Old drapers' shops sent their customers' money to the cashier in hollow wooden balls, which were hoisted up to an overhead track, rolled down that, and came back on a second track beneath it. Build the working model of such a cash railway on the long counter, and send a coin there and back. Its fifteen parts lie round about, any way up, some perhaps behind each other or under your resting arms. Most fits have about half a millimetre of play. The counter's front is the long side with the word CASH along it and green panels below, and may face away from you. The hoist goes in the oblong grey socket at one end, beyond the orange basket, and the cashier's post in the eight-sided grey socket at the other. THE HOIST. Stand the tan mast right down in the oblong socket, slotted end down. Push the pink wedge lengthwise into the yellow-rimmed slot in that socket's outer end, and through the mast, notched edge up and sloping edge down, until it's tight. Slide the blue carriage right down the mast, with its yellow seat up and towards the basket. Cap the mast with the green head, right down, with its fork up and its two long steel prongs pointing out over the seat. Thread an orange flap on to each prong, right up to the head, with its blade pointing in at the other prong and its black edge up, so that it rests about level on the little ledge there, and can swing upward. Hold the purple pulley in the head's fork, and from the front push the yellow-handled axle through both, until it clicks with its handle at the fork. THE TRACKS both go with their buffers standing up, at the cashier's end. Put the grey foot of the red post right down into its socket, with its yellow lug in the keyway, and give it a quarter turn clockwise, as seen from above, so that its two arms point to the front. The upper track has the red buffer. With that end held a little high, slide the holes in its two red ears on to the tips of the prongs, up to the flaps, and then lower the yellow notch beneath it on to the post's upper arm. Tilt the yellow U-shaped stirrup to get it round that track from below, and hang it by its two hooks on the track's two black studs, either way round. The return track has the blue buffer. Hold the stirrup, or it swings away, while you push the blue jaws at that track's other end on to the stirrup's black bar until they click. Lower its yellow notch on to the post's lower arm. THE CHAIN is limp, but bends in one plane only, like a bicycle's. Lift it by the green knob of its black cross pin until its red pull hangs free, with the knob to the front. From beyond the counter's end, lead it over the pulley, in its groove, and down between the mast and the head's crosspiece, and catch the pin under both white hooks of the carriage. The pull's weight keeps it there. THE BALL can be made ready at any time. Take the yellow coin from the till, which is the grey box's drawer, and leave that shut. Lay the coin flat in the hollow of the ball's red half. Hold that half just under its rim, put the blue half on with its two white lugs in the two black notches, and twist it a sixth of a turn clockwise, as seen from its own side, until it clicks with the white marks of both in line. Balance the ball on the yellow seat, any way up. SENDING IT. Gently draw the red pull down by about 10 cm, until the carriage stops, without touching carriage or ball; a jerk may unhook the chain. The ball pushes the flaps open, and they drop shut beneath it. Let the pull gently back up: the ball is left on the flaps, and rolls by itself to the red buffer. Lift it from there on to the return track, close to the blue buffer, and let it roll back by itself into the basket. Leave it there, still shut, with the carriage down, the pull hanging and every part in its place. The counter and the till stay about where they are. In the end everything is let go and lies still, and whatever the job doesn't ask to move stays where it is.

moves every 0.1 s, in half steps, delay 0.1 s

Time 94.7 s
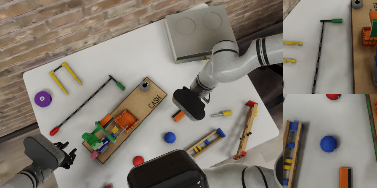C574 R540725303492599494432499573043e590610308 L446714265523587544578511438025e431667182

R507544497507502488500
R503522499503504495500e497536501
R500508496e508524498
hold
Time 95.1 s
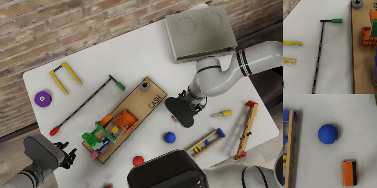C574 R541732303500600500435501576043e584618310 L446714265523587544578511438025e431667182

hold
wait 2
R491510492
R482522484502498501500
R476532475e490556496
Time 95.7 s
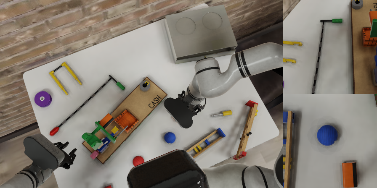C574 R540734302500600500436500577043e583621310 L446714265523587544578511438025e431667182

R472536470501498503500e493568493
R482540477
R491538487
R499532497
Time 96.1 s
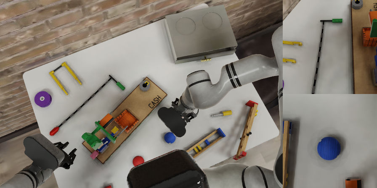C574 R536741298499600501435499576043e582631309 L446714265523587544578511438025e431667182

R499528494e509542486
R499518497e513538487
R500512496
R498506499500500500460
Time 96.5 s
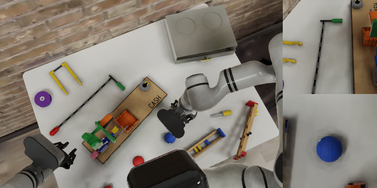C574 R536746298499600500435499576043e582638307 L446714265523587544578511438025e431667182

R497502501502500501460
R498500499500500500469
R501500498500500500473
R501500498500500500473
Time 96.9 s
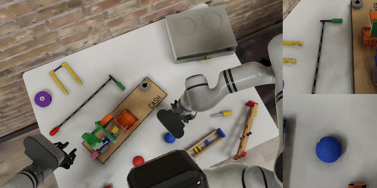C574 R536746298499600501435499576027e582638307 L446714265523587544578511438025e431667182

R501500498500500500473
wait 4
R500486500
R500470500
R493458503
